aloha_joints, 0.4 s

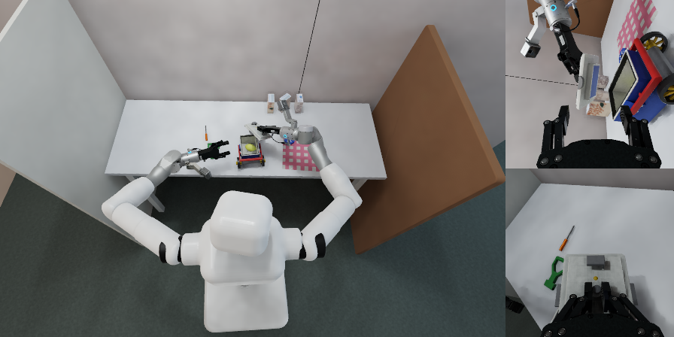R joints 60 45 -55 -78 92 44 7, 609 -92 163, 51 72 -48, 53 -70 -49, 12. L joints -71 53 96 -84 12 -41 16, 501 70 155, 32 -95 -5, -19 -1 -98, 63. Camera -180 -25 1245, 46 -2 -89, -3 -100 1
[-1.236, 0.933, 1.676, -1.458, 0.217, -0.719, 0.281, 0.87, 1.039, 0.778, -0.958, -1.354, 1.598, 0.769, 0.123, 0.16]

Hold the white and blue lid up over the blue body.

[-1.102, 0.854, 1.565, -1.404, 0.629, -0.616, 0.617, 0.86, 1.103, 0.764, -0.988, -1.231, 1.555, 0.856, 0.508, 0.00]
